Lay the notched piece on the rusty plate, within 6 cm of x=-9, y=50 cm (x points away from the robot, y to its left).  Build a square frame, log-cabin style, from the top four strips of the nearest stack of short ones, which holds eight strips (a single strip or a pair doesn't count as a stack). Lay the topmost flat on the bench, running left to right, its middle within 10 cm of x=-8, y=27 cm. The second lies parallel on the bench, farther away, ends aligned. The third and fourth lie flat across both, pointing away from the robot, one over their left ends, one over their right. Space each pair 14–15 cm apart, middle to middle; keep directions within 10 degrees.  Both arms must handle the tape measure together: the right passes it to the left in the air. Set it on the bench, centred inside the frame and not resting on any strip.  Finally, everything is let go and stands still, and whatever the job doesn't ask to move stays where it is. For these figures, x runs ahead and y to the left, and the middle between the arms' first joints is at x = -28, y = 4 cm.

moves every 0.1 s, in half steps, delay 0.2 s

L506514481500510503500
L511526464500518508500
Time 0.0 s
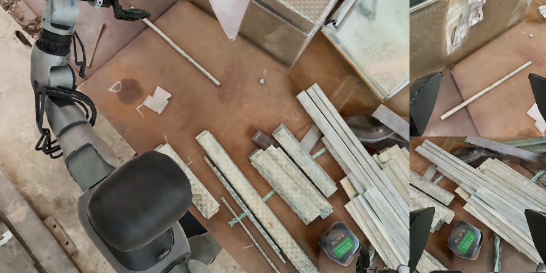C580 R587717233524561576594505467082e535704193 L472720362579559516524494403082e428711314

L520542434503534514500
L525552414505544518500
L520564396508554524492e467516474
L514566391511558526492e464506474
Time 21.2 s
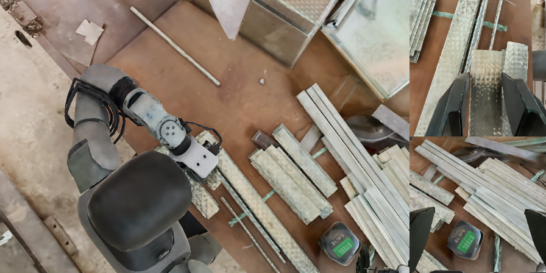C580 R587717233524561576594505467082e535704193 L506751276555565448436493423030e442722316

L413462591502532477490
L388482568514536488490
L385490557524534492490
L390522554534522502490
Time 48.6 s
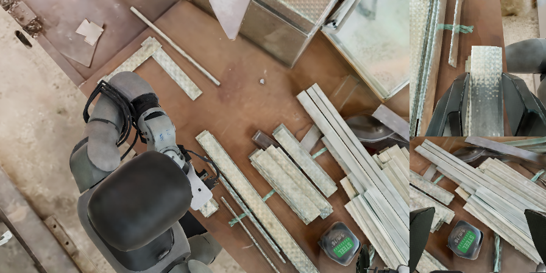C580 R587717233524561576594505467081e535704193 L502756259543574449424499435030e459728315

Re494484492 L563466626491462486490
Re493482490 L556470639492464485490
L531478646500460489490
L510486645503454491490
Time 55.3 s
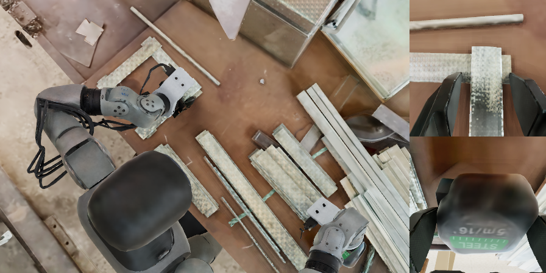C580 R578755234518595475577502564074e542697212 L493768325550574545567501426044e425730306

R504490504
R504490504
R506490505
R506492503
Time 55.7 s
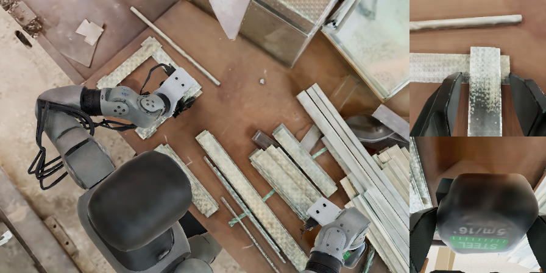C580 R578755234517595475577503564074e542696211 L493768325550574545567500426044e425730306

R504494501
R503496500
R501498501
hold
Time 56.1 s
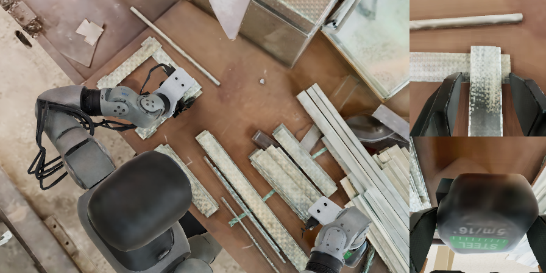C580 R578754235518595475577502564074e542696211 L493768325550574545567500426044e425730306

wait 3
R493498507499486499490
R488494516499474499490
R473488529496452499490
R465486538494438500490
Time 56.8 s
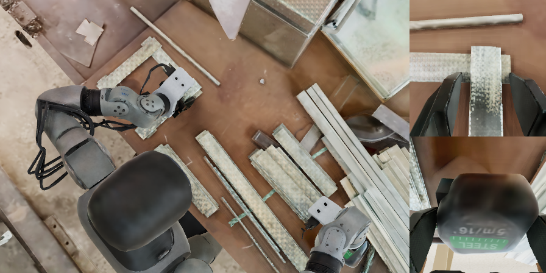C580 R578753236520595476573502568074e542695211 L493768325550574545567500426044e425730306

R458484543493426499490
R455486546492422500490
R452484548493420499490
R451484550493420499490
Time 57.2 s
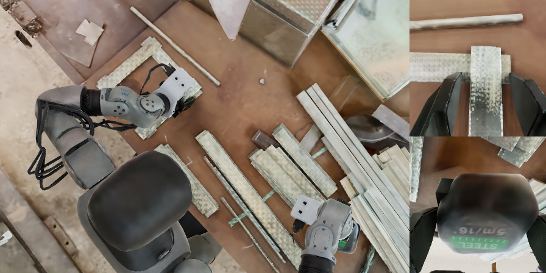C580 R572750243530594483541503591074e541693209 L493768325550574545567500426044e425730306

R449482549494420497490 L501478499
R448482553494420497490 L503456497
R447482554494420497490 L512446484501524499500
R445484556494420497490 L518452478504546498500
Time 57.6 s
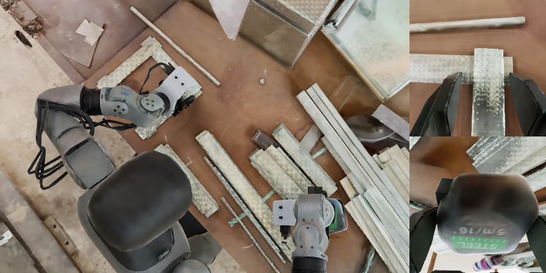C580 R564746252537593497495506600074e540690209 L493765325549574547568502426044e425728307

R443488556494420497490 L523456472506564497500
R441490555494420497490 L527456468507570496500
R438494555496420496490 L527454471510572495538
R440494553496420496490 L526454472511572494538
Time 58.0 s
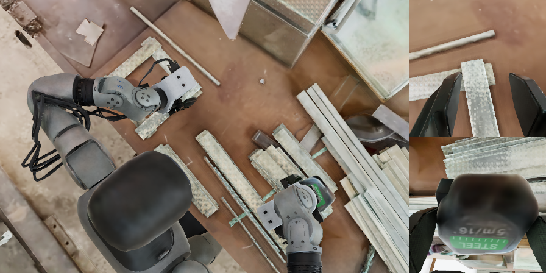C580 R555743262537592513449509586074e540689212 L496757321563572530540503408044e424720310

R437498553496420496490 L525454476510572493524e503480506
R437498553494420497490 L523456478510570493505e507484507
R440500550494422497490 L522456479508570491500
R440502550496424496490 L520458478508570491500
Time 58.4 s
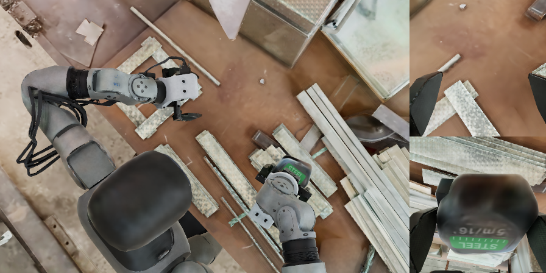C580 R545742272530591528415512551074e541688218 L501749315574568502496507400082e424714311

R439502547496424496490 L522458477505572491500
R437500548496424496490 L520460475505572491500
R438498546494424495490 L516468477503570494500
R437500545494424495490 L512474476500570494500
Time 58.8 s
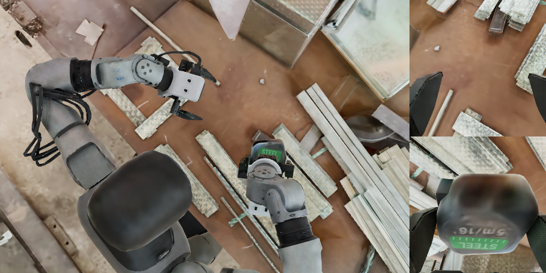C580 R533742281515592537401514506074e541688227 L506739311573562472454514412082e429713314

R442500542494432492490 L509478478500564497500
R448498539495438490490 L508482483500558497500
R461496527497454492490 L505486488501542499500
R477496519498466496490 L503490494500530500500
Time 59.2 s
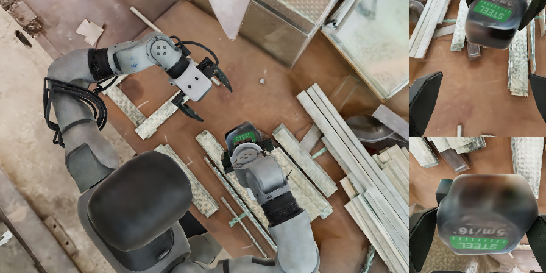C580 R522742289501593537409516462074e540689236 L510733306559559444423518438082e437715318

R489498509499482499490 L499494499500516500500
R492500503499492499490 L500496500500506500500
R493500502 L499496501
R494500500 L500496500
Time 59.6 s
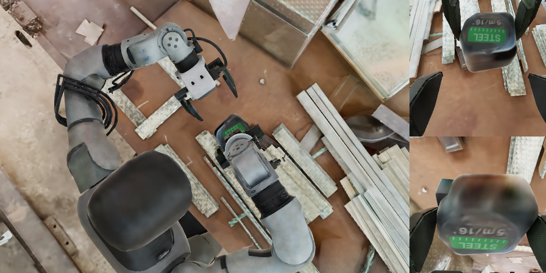C580 R519742292498593537415518450074e538689240 L510732305551559437416518448082e443717319

R494502497 L500494500
R494502497 L500494500
R494502497 L500494500
R496500499
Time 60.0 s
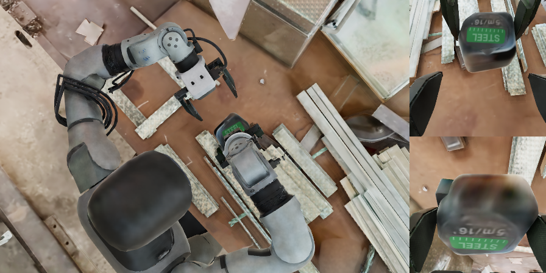C580 R519742292499593537415519450074e538689240 L510732305551559437416518448082e443717319

hold
hold
hold
hold
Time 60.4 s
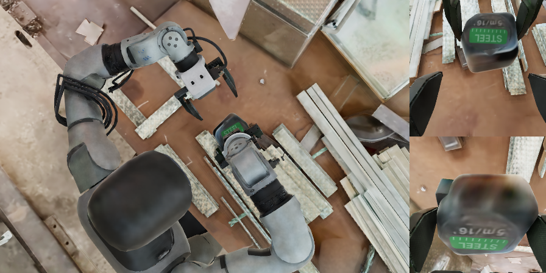C580 R519742292498593536415518450074e538689240 L510732305551559437416518448082e443717319

L504506493
L507512487
L509516481
L509520478
L511520480
L511522480
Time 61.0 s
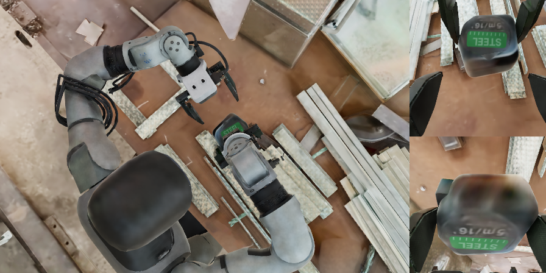C580 R519742292498593536416518450074e538689240 L511734302551559437416518449082e443717319

L513522480
L516524480
L518524481
L518524481
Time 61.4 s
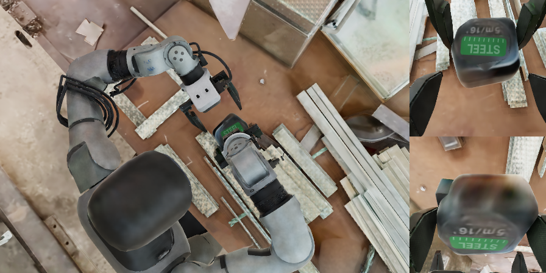C580 R519742292498593536416518450074e538689240 L513737298551558436416517449082e444719319

L518522481
L518520481
L512512490
L507506496
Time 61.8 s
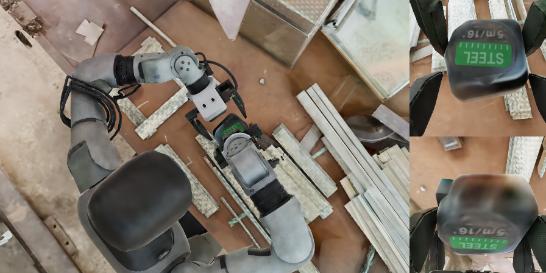C580 R519742292498593536416518450074e538689240 L516741295551558436416517449082e446721319

L503504500
hold
L501502499501500499474
L501502499501500499474
